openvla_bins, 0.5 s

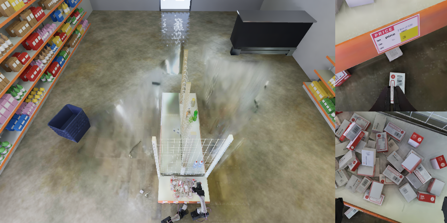R 380 1048 2227, -17 18 97, 94 -27 21, 90. L 236 1373 2302, 29 -2 96, 90 34 -27, 2. Camera 2831, 0 -61 -79

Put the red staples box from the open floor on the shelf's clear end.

128 128 128 128 128 128 255 123 186 164 122 130 140 118
